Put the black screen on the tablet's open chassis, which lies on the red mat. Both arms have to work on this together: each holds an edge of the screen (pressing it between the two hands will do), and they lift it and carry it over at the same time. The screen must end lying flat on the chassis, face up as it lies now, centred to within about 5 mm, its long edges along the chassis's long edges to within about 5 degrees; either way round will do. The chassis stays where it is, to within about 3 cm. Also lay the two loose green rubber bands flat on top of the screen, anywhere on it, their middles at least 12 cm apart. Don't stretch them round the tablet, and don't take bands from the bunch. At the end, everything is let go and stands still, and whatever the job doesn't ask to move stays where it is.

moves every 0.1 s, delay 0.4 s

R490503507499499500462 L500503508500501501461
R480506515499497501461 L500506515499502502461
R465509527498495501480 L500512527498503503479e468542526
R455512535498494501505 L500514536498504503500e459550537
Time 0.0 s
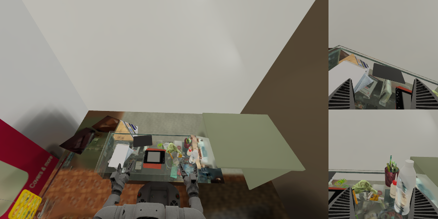C547 R550772351502532595600500498119e524733190 L422773357505533594594466507119e431734193

R450511539498493501500 L503513541498506504500
R451511540498493501500 L502512542498506504500
R452510540498494501500 L501511542499506504500
R453510540498494501500 L501512542499505504500e473531550
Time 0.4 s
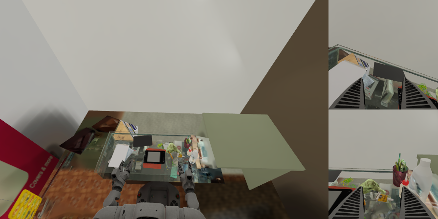C547 R540776359497535594600502503078e527743196 L421777364507536593595468505078e426744200

R453511541498494502500 L501513541498505504500
R454511541498494502500 L501513541498505504500
R453510541498494501500 L500513541498505504500
R452510540498494501500 L499514540498505504500
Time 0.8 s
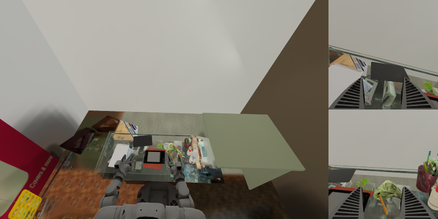C547 R520782374487539591599505512079e528761215 L422784379512539591597474499078e415761219

R452510540498494502500 L499514540497505503500
R451511540497494502500 L500515540497504503500
R448512540497494502500 L500515540496504503500
R447512540497493502500 L499516539496504503500
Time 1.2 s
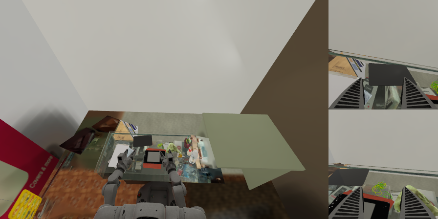C547 R500788390477542588597508521079e524770236 L423790395516543589597479493078e407768238

R450513542496494502500 L498516539495503502500
R452513544495494502500 L499518538495502501500
R457516546493495502500 L499518537494501500500
R465520549492497501500 L499520536492501500500
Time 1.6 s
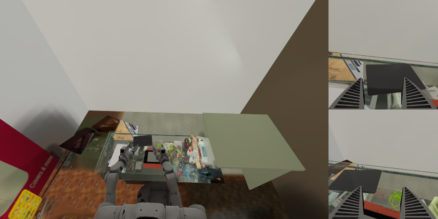C547 R482795405470545584595511528079e518771256 L424797410519548586598482488078e401771256

R475519544492498500500e493478560 L499517531493501500500e493489544
R482516538493499500500e499477554 L498513527494500499500
R496512532495501499500 L497510519496499499500
R496507524496501499500 L500506514497500500500
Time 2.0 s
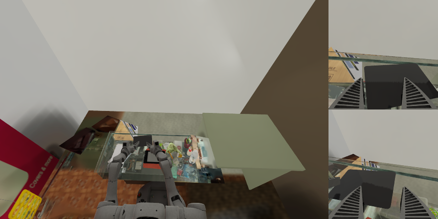C547 R466804422464553577593516533079e512767278 L425806424521556580598482487078e399769274

R495501512 L501503507
R497497505e504498507 L499500503
R499498502e505502502 L498501500
R502500502 L498502499
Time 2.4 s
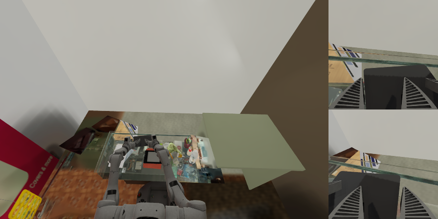C547 R461813435463561570593519532079e510759296 L425812433522561576597480488078e398766287

L499502499
hold
hold
hold
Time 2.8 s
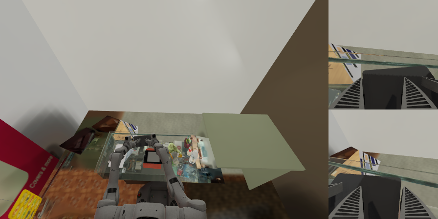C547 R460813437463562570593519532080e510757300 L425812434522562575597481488078e398765290

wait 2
R498503501 L500504501
R496505502501499501500 L500509502
R497506500 L500507502
R499506498 L500504500
R499506494e509505500 L501503497
R499505493e511506499 L501503496
R505504495 L502502495
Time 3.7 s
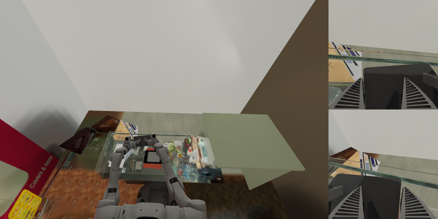C547 R460813438463561570593519532080e511757300 L425814434521563575597481489078e398765290

R503504494 L502502494
R500503495 L501502495
R500503497 L500502497
R499502498 L500502498
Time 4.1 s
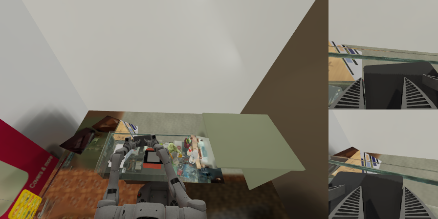C547 R459815437462560570592520533080e513759299 L425816433521563575598481488078e398765289

R499502498 L500501499
R499502498
R499502498 L500502499
R500501498 L500502499
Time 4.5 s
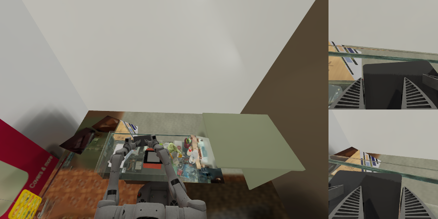C547 R460815436462560570592520533080e514760298 L425816432521562575597481488079e398766287

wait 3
R500501498 L501501497
R498501496 L503501495
R497502495 L505502496
R495502494 L507501496
R494501494 L508501495
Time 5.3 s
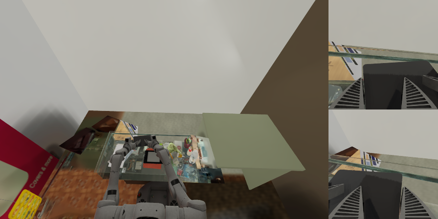C547 R460816435462560570592520533080e514760298 L425816432521562575597481488079e398766287

R495501494e505502500 L508502496
R497502496e506502502 L505501497
R498501498 L506501498
R498501498 L506501499
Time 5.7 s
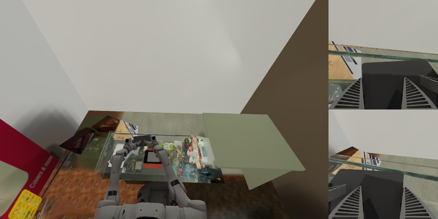C547 R459816434462560571592520533080e514760297 L426816431521562576598481489079e399767286

R497501498 L506501499
R497501498 L506501499
R498501498 L506501499
R498501498 L506501499
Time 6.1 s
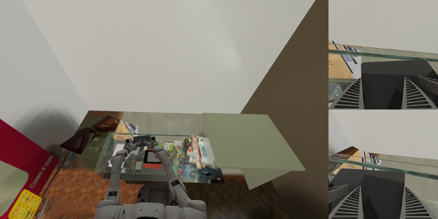C547 R458816433463560571593519532081e515761296 L426816430520562576598481489080e400767285

R497501498 L506501499
R497501498 L506501499
R498501498 L506501499
R498501499 L506501499
R498501499 L506501499
R498495498 L506494499
R497489498 L506488499
R500477495 L510476496
R504468492500501501500 L514466494
R512475483 L522472486501503498500
R516485474500502501500e511514481 L527482480501504498500e503504488
R518492471499502501500e513515478 L530490476500504498500
R519497471500502501500 L530495474500504499500
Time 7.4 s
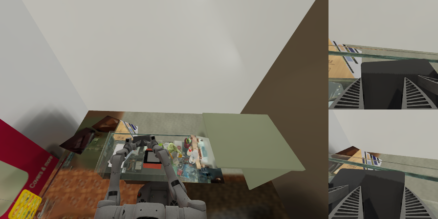C547 R459810432463561570593519532081e515762295 L427811428520563575598482489080e400767285

R519499470500502501500 L532498473500504499500
R518502470499502501500 L531500473500504498500
R518501470499502501500 L531499473500504498500e500503479
R519501469499502501500e514511473 L532499472500504498500e499502479
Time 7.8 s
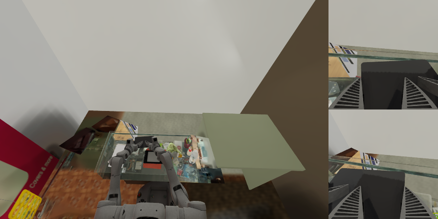C547 R466804422466561572594519529081e517766289 L434804421522562575597482487080e402769282

R517500470e516510474 L530499474500504499500
R519500471500502501500 L531498475501505498500
R520500470 L532498473500505498500
R518501470500502501500 L531498474500504498500
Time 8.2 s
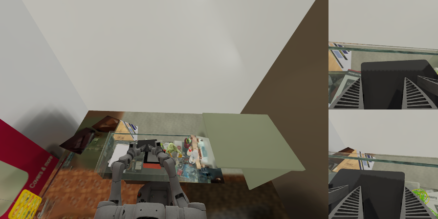C547 R474804411469561573595519525081e520770278 L442804410524563574597482484081e404771274

R517505472 L530501475500504498500
R515507474499501501500e520504474 L528504476500504498500e492497481
R511505478e520503478 L524503480501503499500e488496484
R509503483500501501500 L521502484501503499500
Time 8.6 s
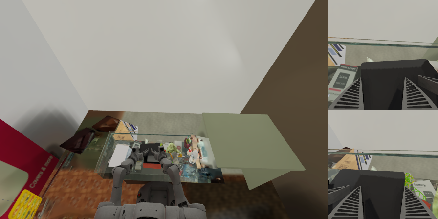C547 R482804400471561574596519522081e524773267 L451804400527563573596482480081e404772266

R505501488 L517500489500503498500
R503502492e514501490 L515502492500502498500
R502504495e517501492 L515503493
R501504496501500502500 L513504494e486495496
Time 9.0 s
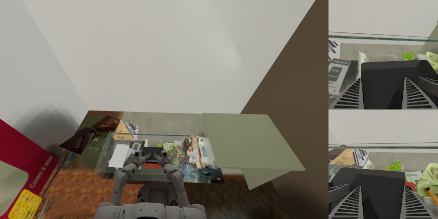C547 R489807390473562574596518520081e530774257 L457806392529563572596482477081e403772260

R499504496 L511503495e483494498
R497503496 L509503496
R497502497 L510502496500502498500
R498501497 L511501496500502498500
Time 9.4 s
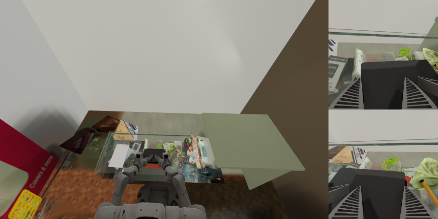C547 R492809387474561574597518519081e534775253 L460808389530563572595482477081e402771257

R498501497500500501500e512500498 L512501496501502498500
R498500498e513500499 L512501497501502498500e490496500
R496498500 L509500497e491496502
R495497500 L508498498
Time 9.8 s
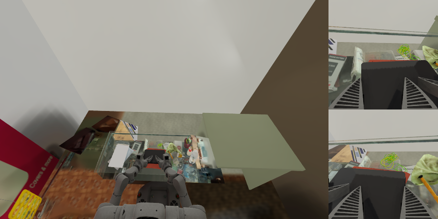C547 R493811385473561574596519519081e537775250 L461810388530563572595482476081e398769257

R494496501 L508498499
R494496501 L508497499
R494496500 L508497499
R494496500 L508497499
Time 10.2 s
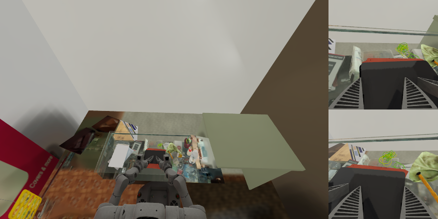C547 R494812385474562574597519518081e540775250 L462811387530562572595482475081e395768256

R494496500 L508497499
R494496500 L508497499
R494496500 L508497499
R494496500 L508497499
R494496500 L508497499
R494496500 L508497499
R493498501 L507499500
R492499501 L506501500
R492500502 L506501500
R494499502 L508501499
R495499502 L509500499500501497500
R495498502 L509499499e494497502
R495498501e506500502 L509498499e494497503
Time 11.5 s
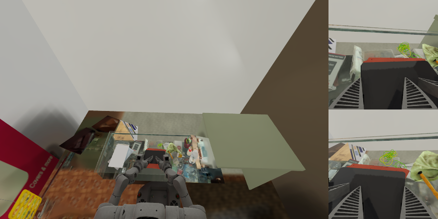C547 R493813385474562574597519518081e540775250 L461812387530563572595482476081e395768256

R495498500e506500502 L509498498
R495498500 L509498498
R495498500 L509498498
R495498500 L509498498
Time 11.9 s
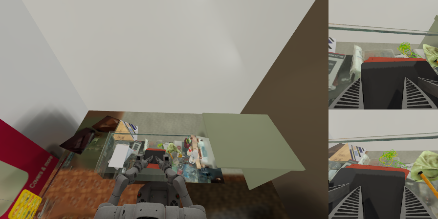C547 R493813385474562575597519518081e540775250 L461813387530562572595481476081e394768256

R495498500 L509498498
R495498500 L509498498
R495498500 L509498498
R495498500 L509498498
R495498500 L509498498
R495498500 L509498498
R499498500 L504498498
R504498500 L500498498
R507491500 L496492499
R511484501 L493485500
R515485498501493495460 L492485498
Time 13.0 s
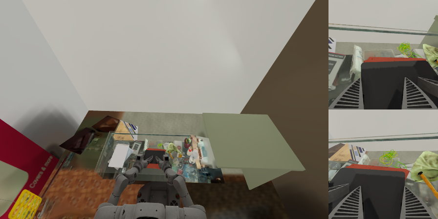C547 R493813385474561575597519518081e542775250 L461813387530562572595481476081e393767257

R517489495501486492460 L492488498502500500500e486492495
R519491495501482490475e555492531 L491491497503500500500e483489492
R520491496500482489500e561485535 L488492497
R525490499500483488500 L490491496502500499500
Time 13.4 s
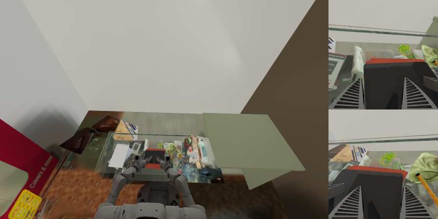C547 R495810384471562573596520521071e545774252 L459810387532562571595480475081e391766256

R525490500500483489500 L492491496503500499500
R523492498497485489500 L492492496
R524494499494486487500e540465553 L490492497502500499500
R522493501492488487500e545450564 L491491497502500499500
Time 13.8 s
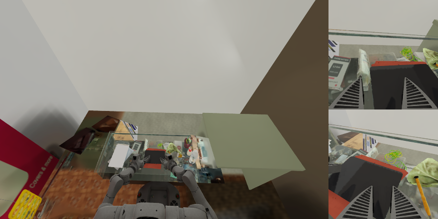C547 R499808380462567564589509544036e563771262 L454807386532560573595481475081e386763253

R531491510492490485500 L492491496502500499500
R531486516493491486500 L493490496503500499500
R529485516493491486500 L492491496503500499500
R524484516494491487500 L490492496
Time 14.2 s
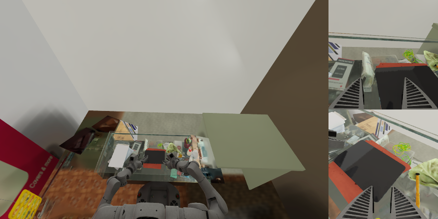C547 R504808373458578546577504563036e579760278 L450804385532558575595481475081e383760249

R520481520495490487500 L490491496502500499500
R512480521496489488500 L493491496503500498500
R507480524498488488500 L492491496
R501483522498487488500 L490492496502499500500
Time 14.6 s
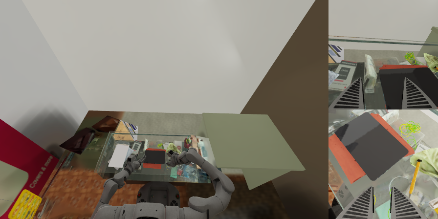C547 R513810369468591524566503575036e590738300 L445801383532556577595481475081e381757244

R497487520498486488500 L492491496502500499500
R495495516498487490500 L493492497502500499500
R494501512499489492500 L494493498
R495505508499492493500e476477517 L496493498502500499500
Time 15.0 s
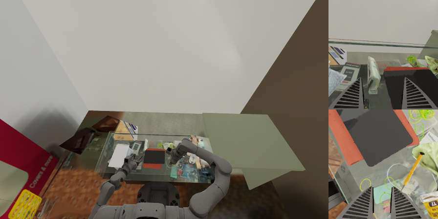C547 R518809369482598508554503584036e587717318 L441798382532553578595480475081e379754239

R495504506499494496500e481476513 L498494499
R492498510501497500500 L499496500
R494500509 L500496501
R497504505 L501496500
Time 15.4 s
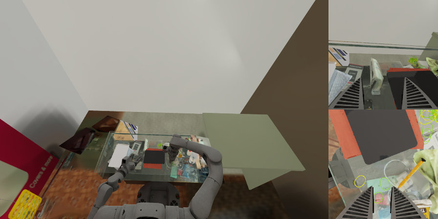C547 R519811372496600500540502592036e577707329 L437796381532552580595480475081e378752236

R498505504e496487503 L501496500
R498505504e496483503 L501496501
R494498511503499501500 L501497501
R494499508 L501497500
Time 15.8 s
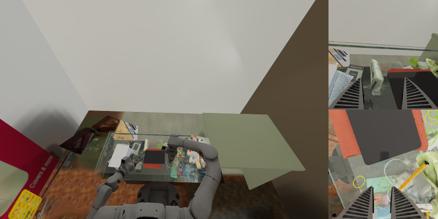C547 R518812373498600499537502593036e573702332 L436795380532551580595480475081e378751235

R497501503 L501497500
R497500502e497493502 L501497501
R497500502e497492502 L501498501
R495496506
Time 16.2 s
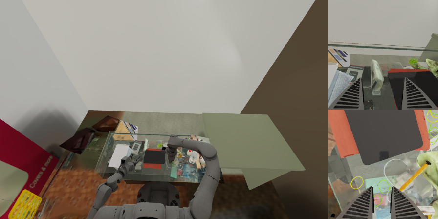C547 R518814373498600499537502593036e573698333 L436795380532551580595480475081e378751234

R496497504
R498499503
R499500502
hold
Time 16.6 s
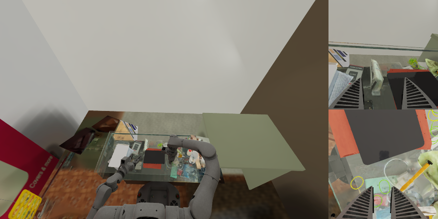C547 R518815373498600499537502593036e572697333 L436794380532551580595480475081e378751234

hold
hold
hold
hold
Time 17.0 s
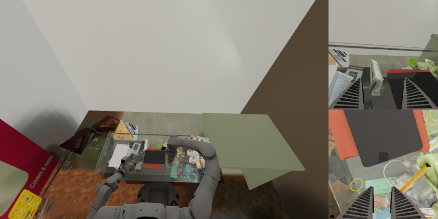C547 R517814374498600500537501593036e572697333 L436794380532550580595480475081e378751234

R503506500
R505511501
R504511501
R502509498e497495501
R501506498e496492502
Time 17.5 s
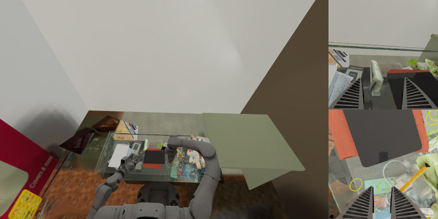C547 R518815374498600500537501593036e572697333 L436794380532550580595480474081e378751234

R497500503
R497499502
hold
hold
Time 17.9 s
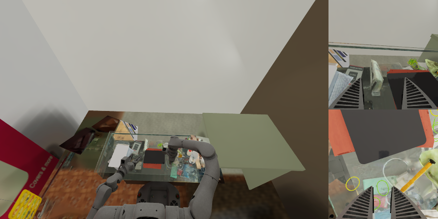C547 R520819374498600499537501593036e572697333 L436794380532550580595480474081e378751234

hold
hold
R500501499
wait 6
R500502500
hold
hold
hold
hold
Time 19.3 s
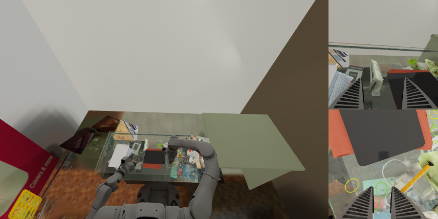C547 R519819374498600500537501593036e572696333 L436794381532550580595480474081e378751234

R500500500501500499464
R500500500501500499464
R500500500500500500500
R500500500500500500505
R500500500500500500505
R500499501500500500505
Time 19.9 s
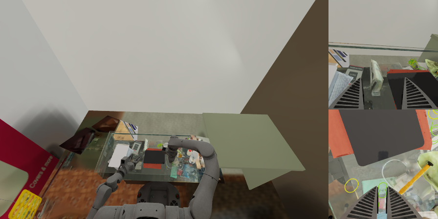C547 R519819375498600500537501593015e572696333 L436794381532550580595480474081e378751234

hold
R500501500
R500502500
hold
